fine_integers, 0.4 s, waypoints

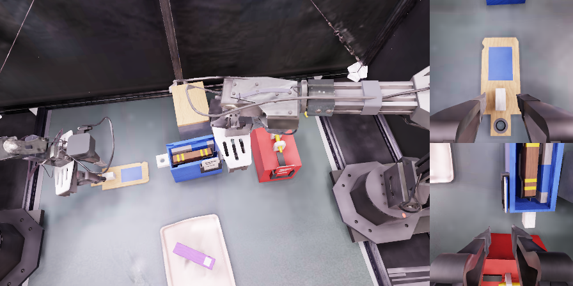R 123 -95 171, 3 -1 -100, 100 7 3, 22. L 162 220 61, 2 -51 -86, -100 -4 0, 33. Camera -122 -38 732, 43 -6 -90, -14 -99 0
12263,-9487,17089,21233,22811,234,2200,16214,22046,6097,19605,-18871,5382,3255

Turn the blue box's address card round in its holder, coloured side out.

12899,-6071,15902,20843,23167,410,2182,16226,22020,6125,19588,-18886,5392,3276
